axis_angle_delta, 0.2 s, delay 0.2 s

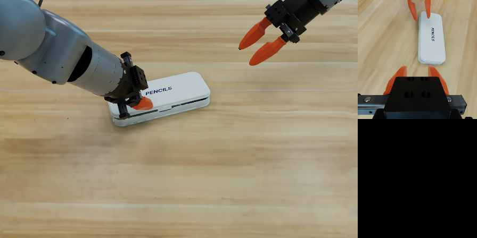R 452 -85 132, -15 70 -70, 92 36 16, 35. L 405 103 67, 52 -33 -79, 85 31 43, 33. Camera -62 14 488, 70 4 -72, 4 -100 -2

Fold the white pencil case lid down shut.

right position: 0.0 0.0 0.0; rotation: -0.36 0.89 -0.30 0.2; gripper: 3.6
left position: 0.0 0.8 0.9; rotation: -0.62 -0.76 -0.20 0.5; gripper: 3.6
